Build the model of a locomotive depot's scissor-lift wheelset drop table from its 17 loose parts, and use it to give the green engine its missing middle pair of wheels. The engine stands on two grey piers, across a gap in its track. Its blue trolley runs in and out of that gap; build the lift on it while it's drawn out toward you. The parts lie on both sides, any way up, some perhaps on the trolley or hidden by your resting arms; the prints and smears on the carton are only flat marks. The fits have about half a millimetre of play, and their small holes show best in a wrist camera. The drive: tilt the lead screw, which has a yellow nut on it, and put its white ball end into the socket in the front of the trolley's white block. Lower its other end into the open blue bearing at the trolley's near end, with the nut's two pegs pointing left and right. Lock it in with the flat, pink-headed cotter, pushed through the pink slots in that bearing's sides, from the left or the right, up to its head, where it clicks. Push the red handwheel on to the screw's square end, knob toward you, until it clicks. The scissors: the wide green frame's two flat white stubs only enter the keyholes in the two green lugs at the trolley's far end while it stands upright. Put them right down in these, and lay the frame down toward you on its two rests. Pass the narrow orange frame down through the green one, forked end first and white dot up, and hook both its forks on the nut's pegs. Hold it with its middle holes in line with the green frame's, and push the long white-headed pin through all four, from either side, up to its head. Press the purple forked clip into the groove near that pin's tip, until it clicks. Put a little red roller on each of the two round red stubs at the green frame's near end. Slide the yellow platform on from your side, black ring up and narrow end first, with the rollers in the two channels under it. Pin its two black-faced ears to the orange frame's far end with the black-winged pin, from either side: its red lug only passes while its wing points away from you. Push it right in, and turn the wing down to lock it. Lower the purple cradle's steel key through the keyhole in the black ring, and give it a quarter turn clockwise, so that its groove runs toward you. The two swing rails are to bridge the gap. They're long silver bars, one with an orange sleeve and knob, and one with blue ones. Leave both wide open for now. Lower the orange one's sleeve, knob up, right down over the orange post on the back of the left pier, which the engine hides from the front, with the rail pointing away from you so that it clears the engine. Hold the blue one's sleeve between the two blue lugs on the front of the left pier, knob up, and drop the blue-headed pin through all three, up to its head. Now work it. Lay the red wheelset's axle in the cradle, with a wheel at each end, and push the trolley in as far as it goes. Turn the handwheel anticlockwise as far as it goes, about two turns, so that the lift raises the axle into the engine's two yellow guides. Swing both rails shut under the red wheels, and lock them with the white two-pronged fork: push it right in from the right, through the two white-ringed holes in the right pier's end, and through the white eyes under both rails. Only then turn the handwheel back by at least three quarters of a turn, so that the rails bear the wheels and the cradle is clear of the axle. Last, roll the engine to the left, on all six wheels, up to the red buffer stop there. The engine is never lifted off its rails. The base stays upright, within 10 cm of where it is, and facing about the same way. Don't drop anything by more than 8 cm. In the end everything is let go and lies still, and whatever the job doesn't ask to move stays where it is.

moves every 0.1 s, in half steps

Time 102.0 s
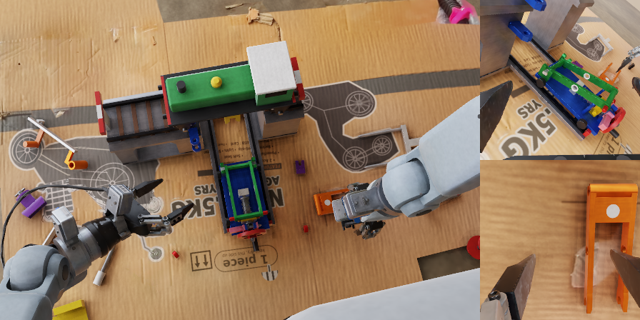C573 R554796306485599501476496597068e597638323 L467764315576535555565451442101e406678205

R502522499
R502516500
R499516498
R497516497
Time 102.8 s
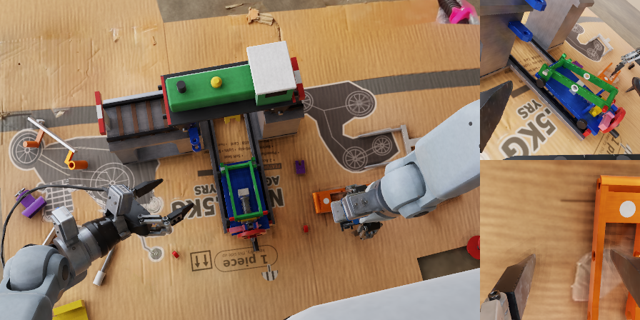C573 R554802307484599501476496597068e596643322 L467764315576535555565451442101e406678205

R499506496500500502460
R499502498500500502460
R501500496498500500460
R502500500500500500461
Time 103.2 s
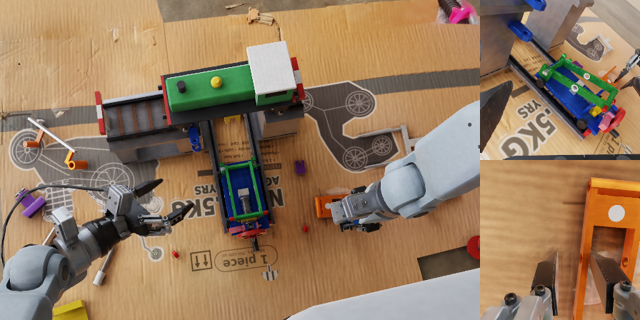C573 R554802306483599500476496597020e596643322 L467764315576535555565451442101e406678205

R502500500500500500472
R500500500500500500487
R500500498500500500495
R500500498500500500495
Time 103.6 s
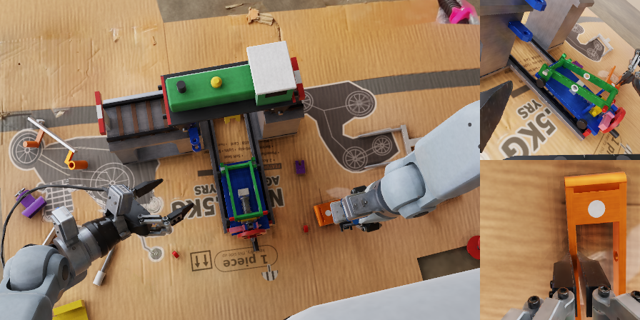C573 R554802307483599500476496597006e596643322 L467764315576535555565451442101e406678205

R500500498500500500495
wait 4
R500500498500500500540
R500500498500500500540
R500500500500500500540
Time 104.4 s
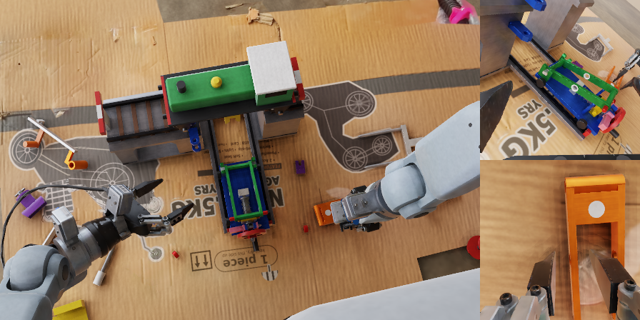C573 R554802307483599501476495597038e596643322 L467764315576535555565451442101e406678205

R500500500498500500536
R500500498498500500524
R500500502500500500513
hold
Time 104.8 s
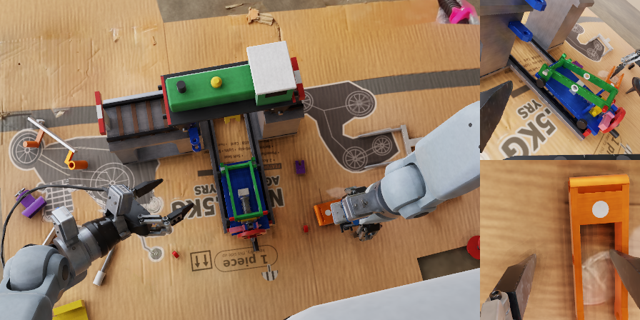C573 R554802306483599500476496597068e596643322 L467764315576535555565451442101e406678205

hold
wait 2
R501492502
R502482500
R505468497
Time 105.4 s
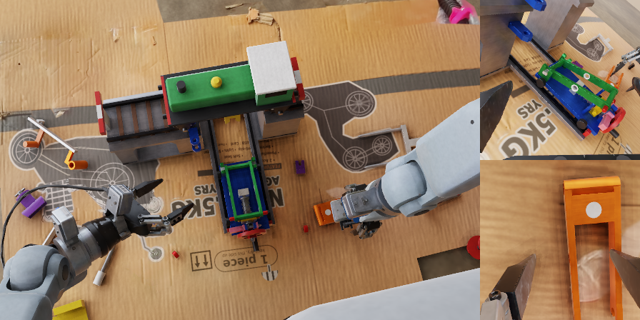C573 R554800307483599500476496597068e597641322 L467764315576535555565451442101e406678205

R510460494
R509456496
R509454496
R507472496
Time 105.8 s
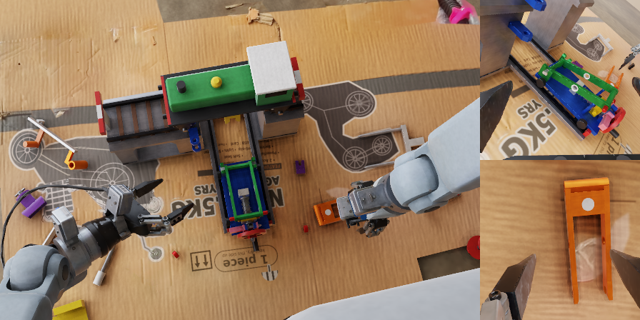C573 R555792307483599500476496597068e600634323 L467764315576535555565451442101e406678205

R503490495
R503498495
R503500497
R503500497
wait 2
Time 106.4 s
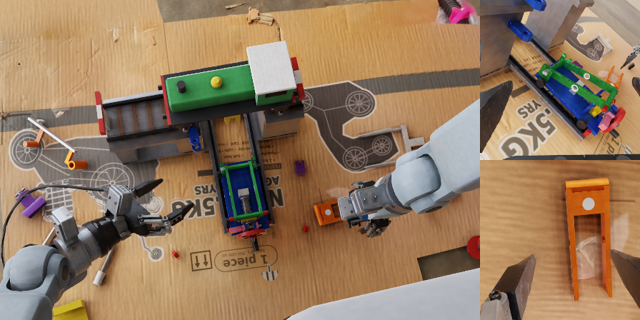C573 R556791306483599500476496597068e601633322 L467764315576535555565451442101e406678205

hold
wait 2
R502486500
R506472500
R502480500
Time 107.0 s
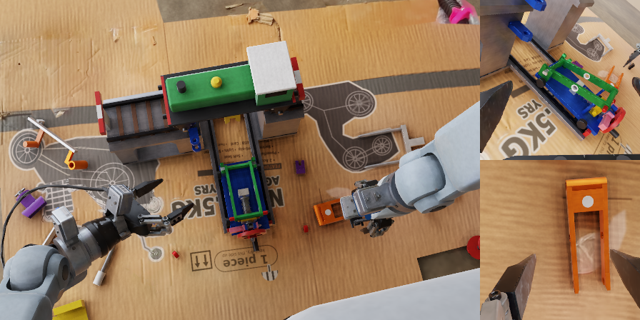C573 R557788306483599500476496597068e602631322 L467764315576535555565451442101e406678205

R500492500
hold
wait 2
R486500505500498502500
R475502510501496502500
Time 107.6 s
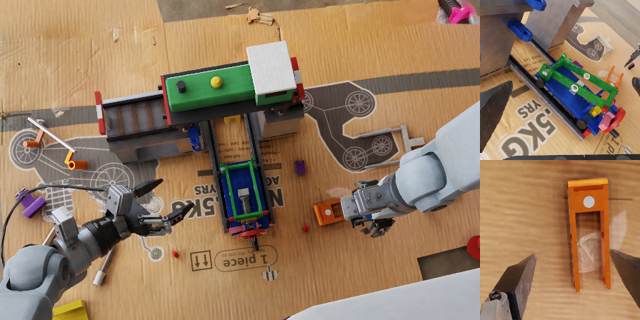C573 R556788306483599499475496597068e602630323 L467764315576535555565451442101e406678205

R477502511
R477502511
R481502510502500500500
R477500511
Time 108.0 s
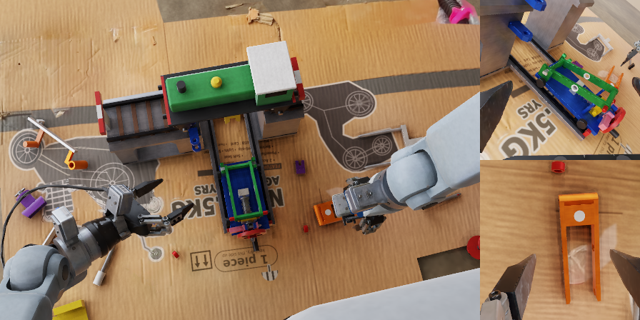C573 R552788308482598500474495597068e600631323 L467764315576535555565451442101e406678205

R482502508504500501500
R486502507
R489502503
R484500506500498502500
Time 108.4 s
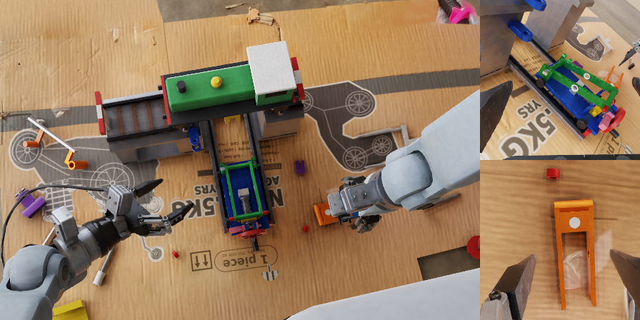C573 R550788308482598501474494596068e599632324 L467764315576535555565451442101e406678205

R482500508
R485500509
R490500506
R495502503
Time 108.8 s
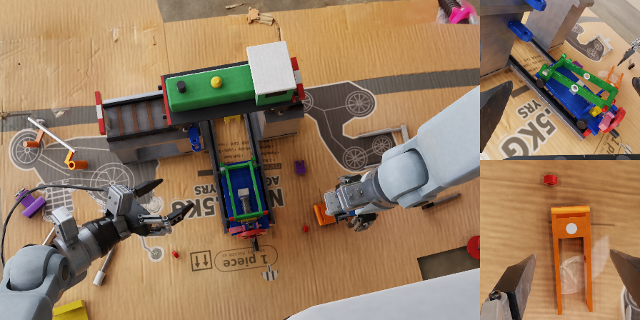C573 R548788309482598501473494596068e598632324 L467764315576535555565451442101e406678205

R495502503
R495500503
hold
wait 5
R496522501
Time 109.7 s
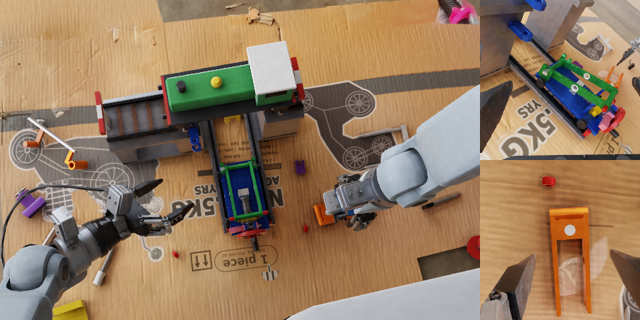C573 R548789310481598501473494596068e597633324 L467764315576535555565451442101e406678205

R493540502
R496538501
R498532501
R496528501
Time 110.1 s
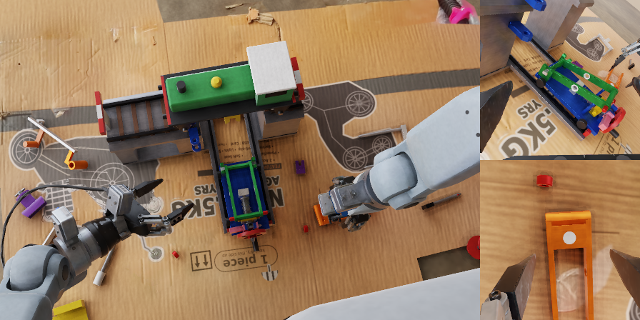C573 R546796310481598501473493596068e594638324 L467764315576535555565451442101e406678205

R496526499
R498518500
R500514500
R500514500498500500500
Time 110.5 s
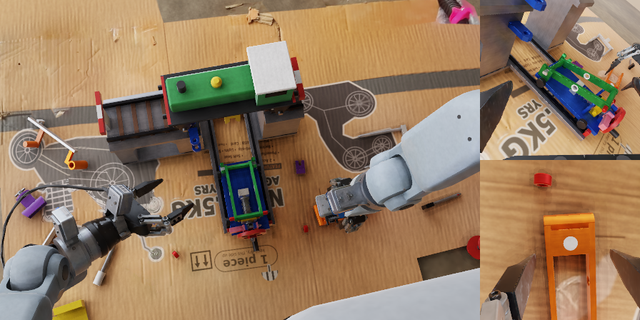C573 R546799310481598501473494596068e593641323 L467764315576535555565451442101e406678205

R499516498
R498510500
R498510500
R498512500
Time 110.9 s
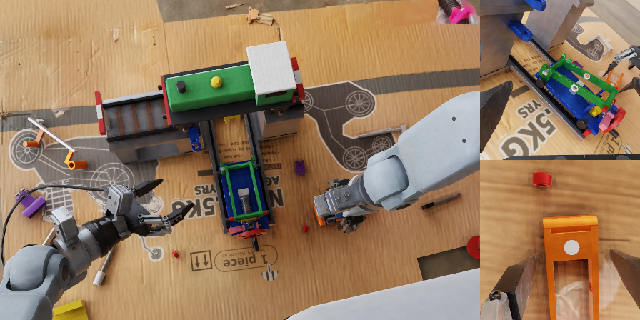C573 R545801310481598501473494596068e591643323 L467764315576535555565451442101e406678205

R500510500500500500460
R502504499500500500460
R502500500500500500460
R500498506502500500460
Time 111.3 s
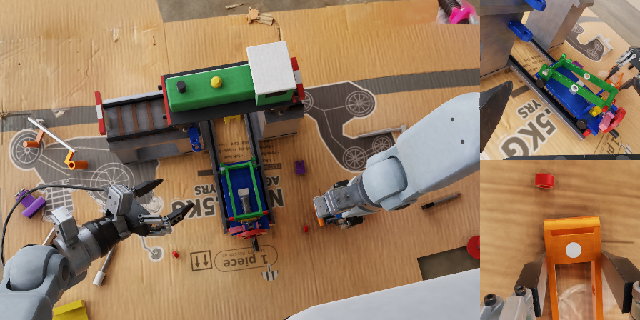C573 R545802310481598500473495596046e591644323 L467764315576535555565451442101e406678205

R503498503502500500460
R502498500500500500460
R504498499
hold
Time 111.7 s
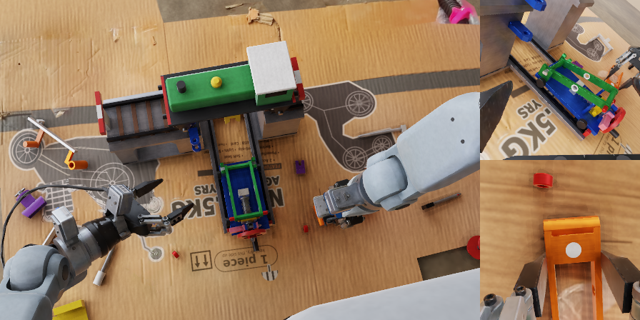C573 R545802310481598500473495596046e591643323 L467764315576535555565451442101e406678205

hold
hold
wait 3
R498478501502502500490
R495456503502506500490
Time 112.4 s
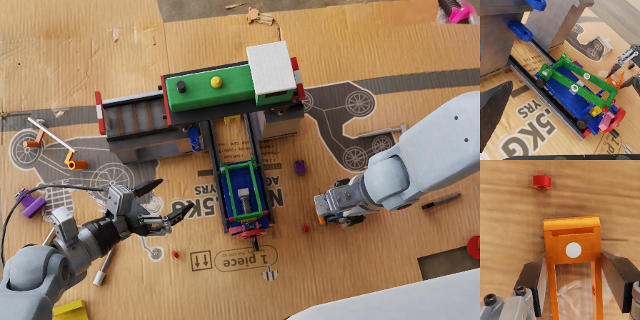C573 R545799310481598501475494597046e593642323 L467764315576535555565451442101e406678205

R479440509502520507490
R463434515505530512490
R454440517507534514490
R451448516506536516490
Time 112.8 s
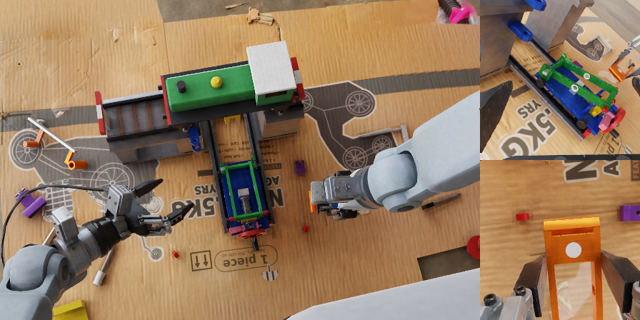C573 R539787314475596510497489599046e601636321 L467764315576535555565451442101e406678205

R453454515507536514490
R453456513505534514490
R452458511505534514490
R452460517507536514490
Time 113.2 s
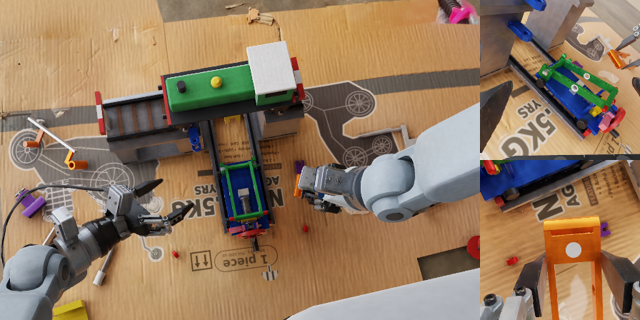C573 R530778319470593523524484596046e607638318 L467764315576535555565451442101e406678205

R451462513506536516490
R451464513506536516490
R453466513504534516490
R451468513504534516490
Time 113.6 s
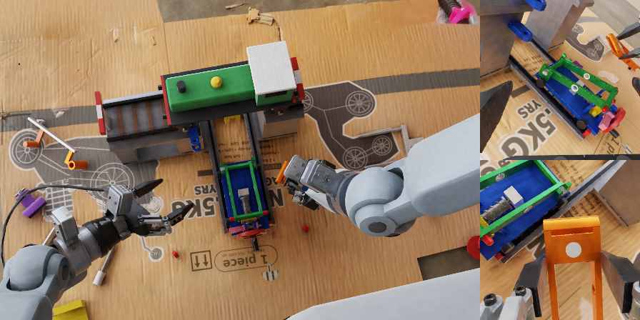C573 R522771323468588535549483585046e609643316 L467764315576535555565451442101e406678205

R454470517507536514490
R451472513505534514490
R448472512504534516490
R449474514506534516490
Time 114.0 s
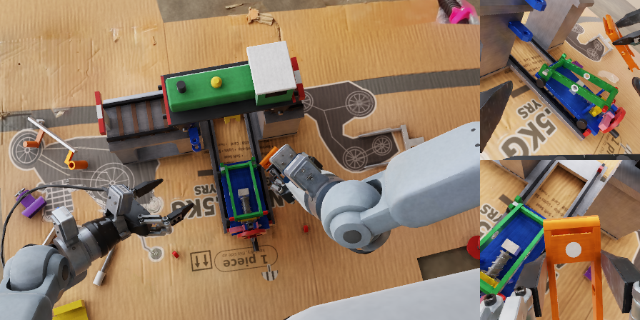C573 R513765328471583548571485568046e606651314 L467764315576535555565451442101e406678205

R451478513507534514490
R453480513505536514490
R452482517505536514490
R454484519507534514490
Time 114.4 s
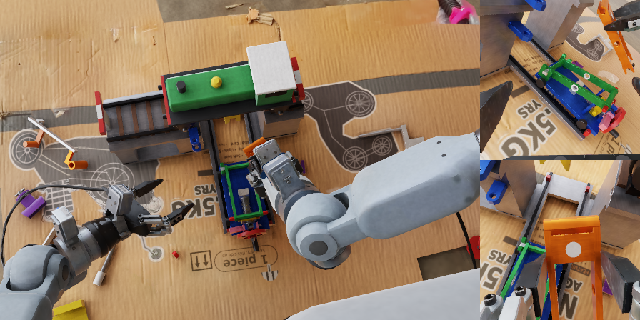C573 R505760331477578559588490547046e598660313 L467764315576535555565451442101e406678205

R454486517507536514490
R459490516505534514490
R471496509502520509490
R479508509503518505490
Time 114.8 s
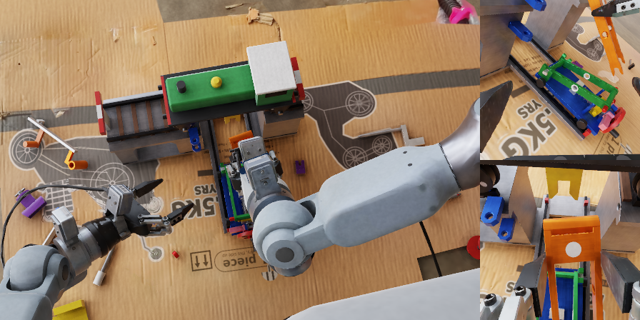C573 R498758334483574565596496529046e589667311 L467764315576535555565451442101e406678205

R481514512505520505490
R475514508502516507490
R485512509501514504490
R492512506501508502490
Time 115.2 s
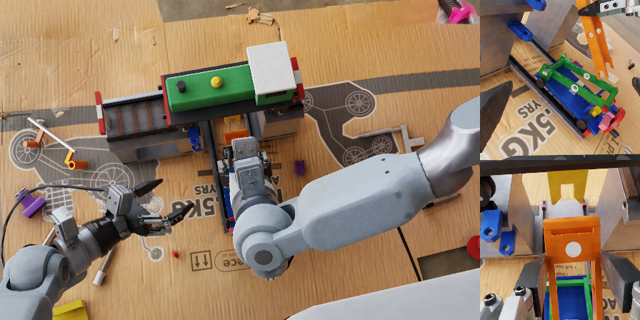C573 R495761336488572568598499518046e584672309 L467764315576535555565451442101e406678205

R494514500e497518487
R498516500e501516486
R500518498
R500516502
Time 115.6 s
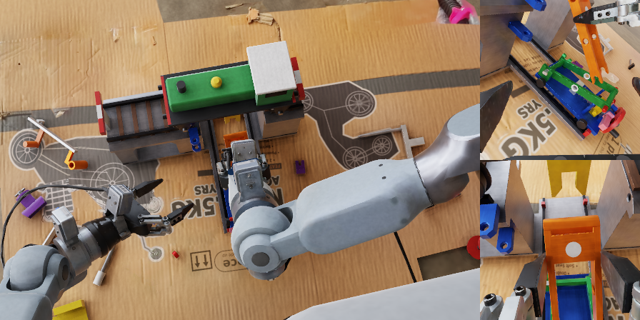C573 R494763336488572568598500518046e583674307 L467764315576535555565451442101e406678205

R498510501
R496504499
R496500499
hold
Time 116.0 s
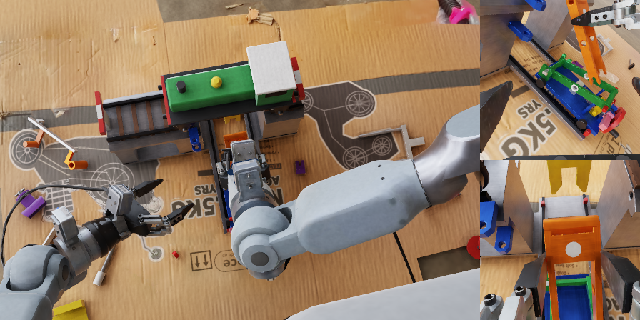C573 R494764336488572568598499518046e583674307 L467764315576535555565451442101e406678205

hold
hold
R499502504502502500490
R498504508502504499490
R500506508503506497490
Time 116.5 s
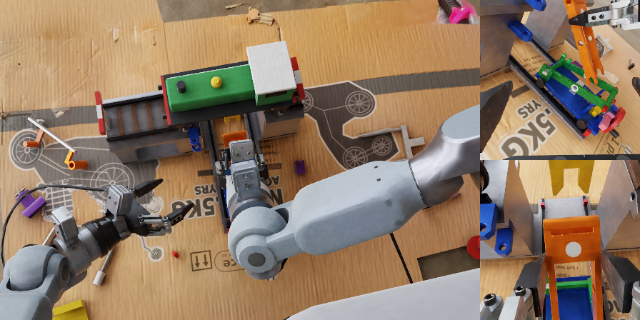C573 R494765337489571570599499516046e582675306 L467764315576535555565451442101e406678205

R501506511503504495490
R502504507
R501502502
hold
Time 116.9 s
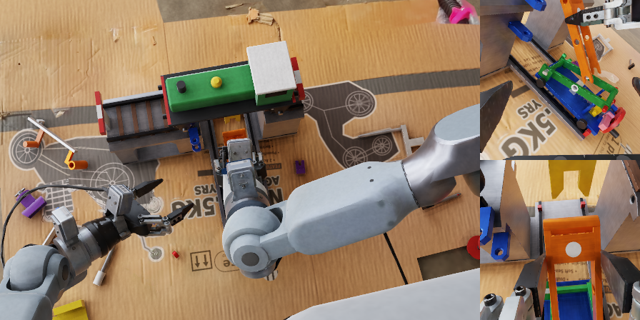C573 R494765338492570570599497515046e580676306 L467764315576535555565451442101e406678205

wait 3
R504504501496502499490
R506508501495502497490
R503504503
hold
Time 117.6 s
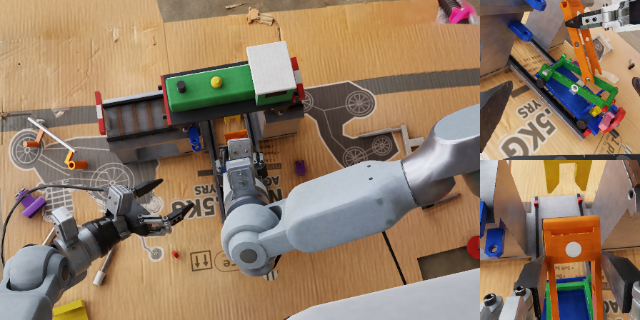C573 R495766338493572569599496514046e580676306 L467764315576535555565451442101e406678205

hold
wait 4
R499506498500500502490
R497512495
R501510496
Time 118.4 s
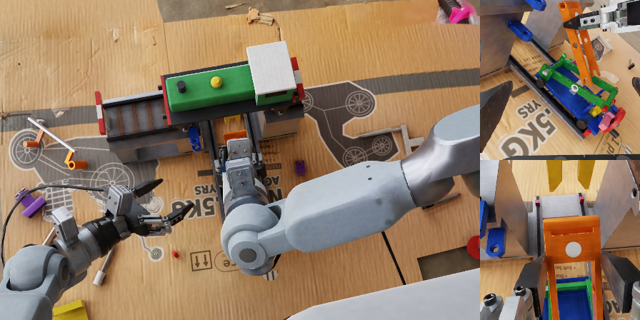C573 R494767338493572569599496514046e579676306 L467764315576535555565451442101e406678205

R501510496498500501490
R501512494
R504514493498502500490
R504514491496502499490
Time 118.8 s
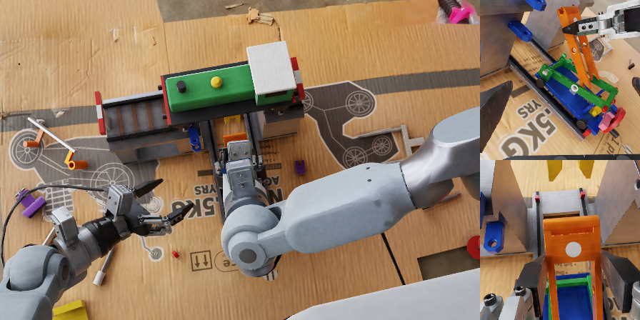C573 R494769337493573568599497514046e579677305 L467764315576535555565451442101e406678205

R502514490
R502512492496500499490e507510487
R503512488e507512487
R505512489496500501490
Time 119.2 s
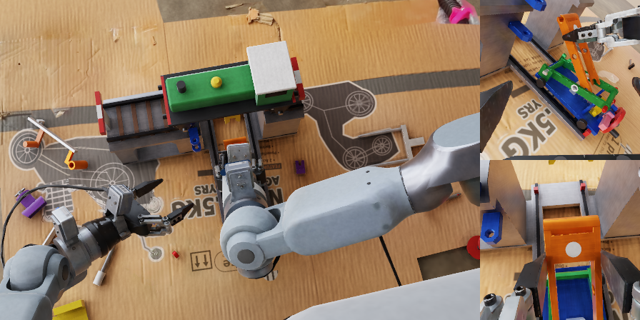C573 R494771335493575566599497514046e580678304 L467764315576535555565451442101e406678205

R505512489
R504512491496500499490
R503512488494500499490
R504512491
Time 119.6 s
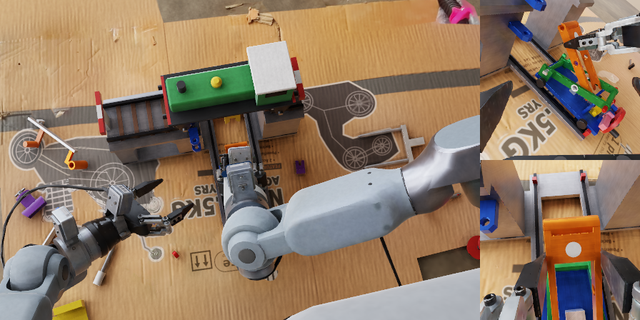C573 R495773333493577564599497514046e580679303 L467764315576535555565451442101e406678205

R502510490
R505514489496500499490
R502512490
R502512490496500499490
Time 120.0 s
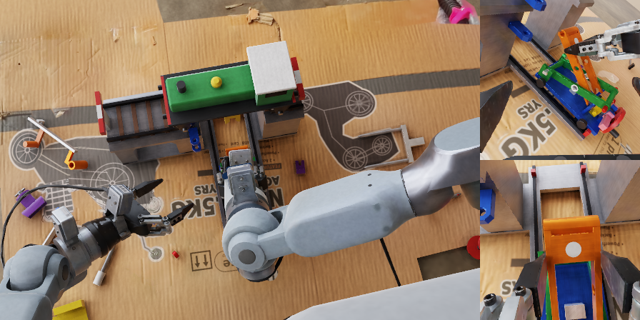C573 R495775332494578562599497514046e580679302 L467764315576535555565451442101e406678205

R503512488496500499490
R503512488496500499490
R503512488494500499490e505510489
R502514490494500499490e505510489
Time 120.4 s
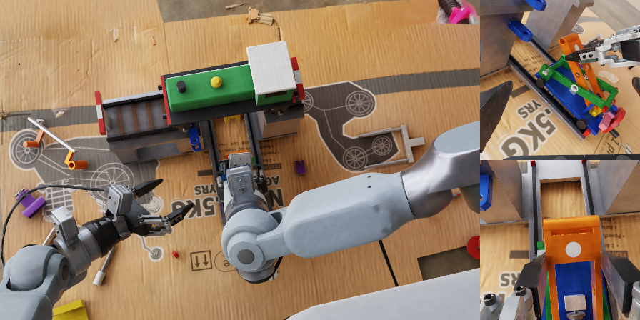C573 R495777330494580559599496515046e580680301 L467764315576535555565451442101e406678205

R504512491494502500490
R502512490494502500490
R502512490492500498490
R502512490492500498490
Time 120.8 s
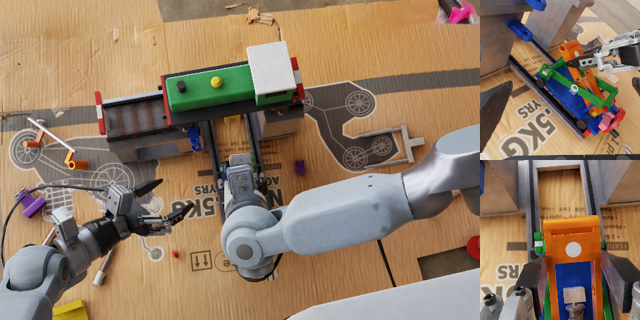C573 R496780328495583555599496514046e581681301 L467764315576535555565451442101e406678205

R502512492492500498490
R501514494488500499490
R501512496490500500490
R501510504490500498490
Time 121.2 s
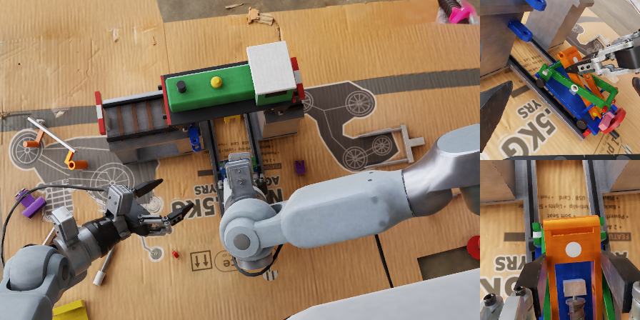C573 R496782327496587549599496515046e581680301 L467764315576535555565451442101e406678205

R501514504486500497490
R501510504490502498490
R501504504
hold
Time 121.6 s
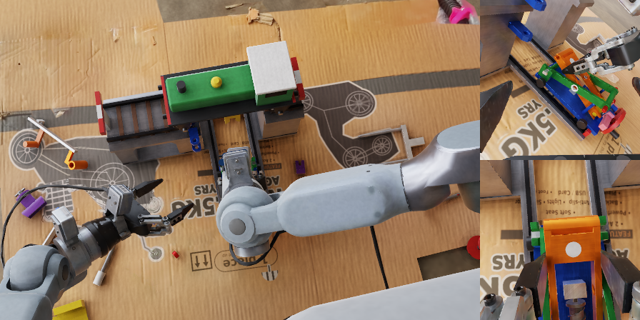C573 R496784327497590544599496515046e580680302 L467764315576535555565451442101e406678205

hold
hold
R500500498
R500498498
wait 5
R500498498
hold
hold
hold
hold
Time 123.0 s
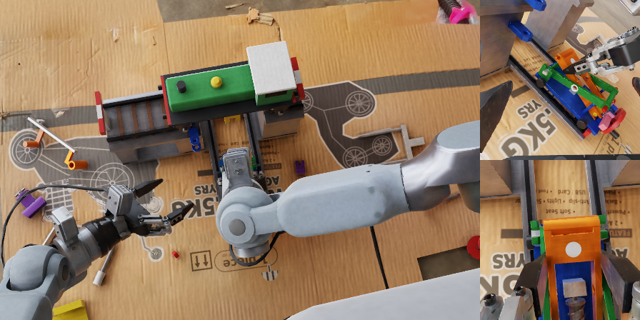C573 R496783327498590544599495515046e580680302 L467764315576535555565451442101e406678205

L486500507491488496461
L474498514479478493461
L470498513475474492470
L473494516475474492489
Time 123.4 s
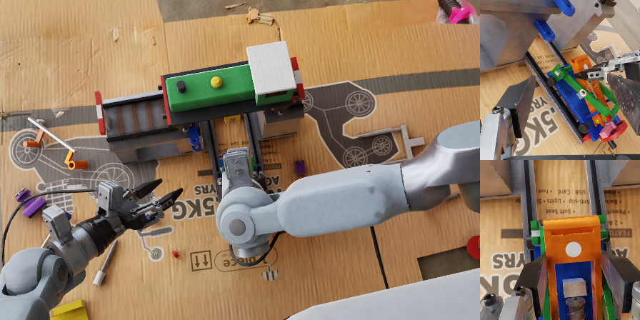C573 R496783327498590544599496515046e580680302 L462764318568540561570440461064e405676202

L474496514475476492500
L473494516477476492500
L471496515477474492500
L474496512475474492500
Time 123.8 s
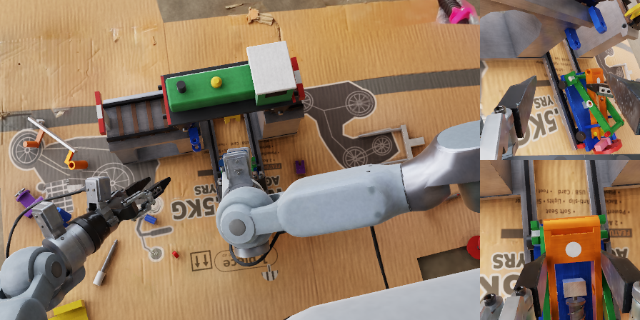C573 R496783327498590544599496515046e580680302 L456764321559548565571431487063e404675199

L475496510476474490500
L472494512478474490500
L473496510478476488500e496494493
L475496508478476488500e495494495
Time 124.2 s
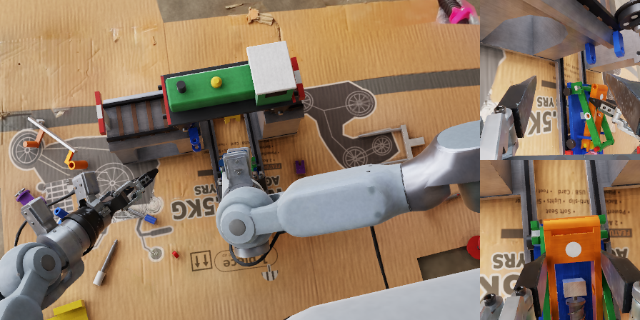C573 R496783327498590544599496515046e580680302 L450764323550555566565425513063e405674196

L472500503476476488500
L474498504479474486500
L473500501479474486500
L476500498479474484500e492492498
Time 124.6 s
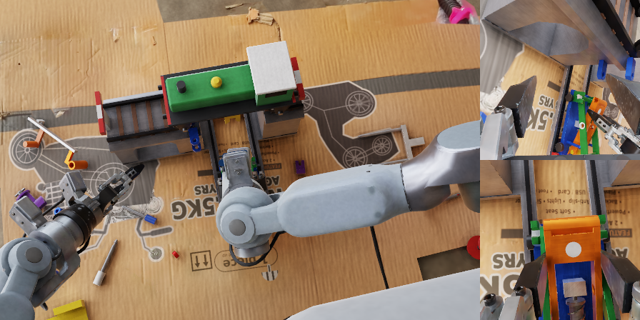C573 R496783327498590544599496515046e580680302 L444765323544562566552423537063e405674195

L474500498479474484500e488486499
L475506492479476486500
L477502492482476483500
L474504489482474483500
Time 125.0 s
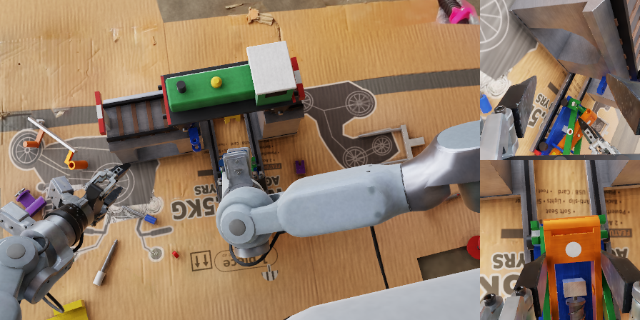C573 R496783327498590544599496515046e580680302 L438766322539566564534425557063e404672194

L473508485482474483500
L475506483484474482500e492488492
L474508479484472482500e490484489
L476512473482474483500
